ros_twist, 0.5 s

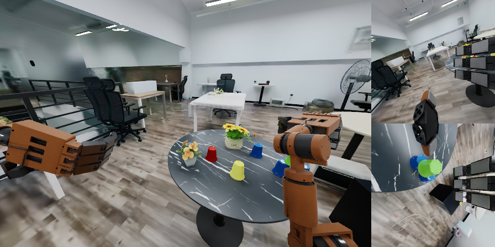R 588 -525 194, 1 0 -100, 35 94 0, 74, tips -132 -45 138, -175 -127 131, -153 -158 128, -129 -184 115. L 492 404 242, 94 27 -19, 32 -90 29, 87, tips -133 50 136, -179 148 125, -153 175 125, -127 201 113. Base. Camera 75 0 515, 92 1 -38, 1 -100 -1

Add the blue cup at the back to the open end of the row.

right_twist: {linear: {x: 0.172, y: 0.055, z: -0.050}, angular: {x: -0.01, y: -0.01, z: 0.17}}
right_gripper: {position: 0.073}
right_thumb: {thumb_x: 0.000, thumb_y: 0.000, thumb_z: 0.000}
right_index: {index_x: 0.000, index_y: 0.000, index_z: 0.000}
right_middle: {middle_x: 0.000, middle_y: 0.000, middle_z: 0.000}
right_ring: {ring_x: 0.000, ring_y: 0.000, ring_z: 0.000}
left_twist: {linear: {x: 0.000, y: 0.000, z: 0.000}, angular: {x: 0.00, y: 0.00, z: 0.00}}
left_gripper: {position: 0.086}
left_thumb: {thumb_x: 0.000, thumb_y: 0.000, thumb_z: 0.000}
left_index: {index_x: 0.000, index_y: 0.000, index_z: 0.000}
left_middle: {middle_x: 0.000, middle_y: 0.000, middle_z: 0.000}
left_ring: {ring_x: 0.000, ring_y: 0.000, ring_z: 0.000}
cmd_vel: {linear: {x: 0.000, y: 0.000}, angular: {z: 0.000}}
